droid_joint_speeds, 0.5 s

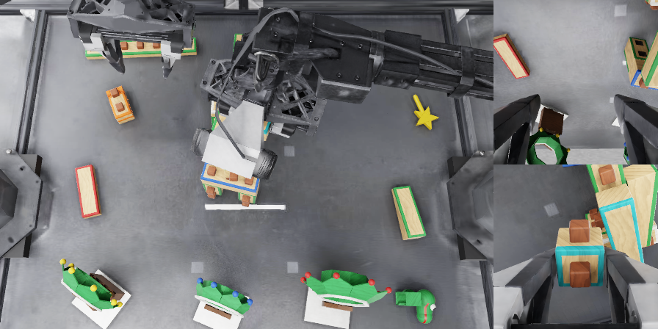R joints -10 18 -19 -1 91 -80, 80 -20 223, 0 0 -100, 33 94 0, 31. L joints 32 6 -5 -10 99 -55, 157 145 242, -25 6 -97, -7 -100 -4, 56. Camera -156 -1 806, 29 0 -96, 0 -100 0

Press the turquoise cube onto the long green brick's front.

[0.18, 0.28, -0.35, -0.01, 0.09, 0.02, 1.00, -0.02, 0.83, -0.93, -0.29, 0.21, -0.16, 0.00]
